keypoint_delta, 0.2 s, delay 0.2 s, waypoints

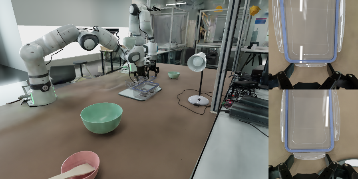R 71 461 1411, 10 98 18, 86 0 -51, 84. L 187 459 1606, 0 100 -1, -86 0 52, 87. Camera 465, 0 36 93, 100 1 0

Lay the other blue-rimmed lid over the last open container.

R499499500519500490483500509 L500496501518500489479502512
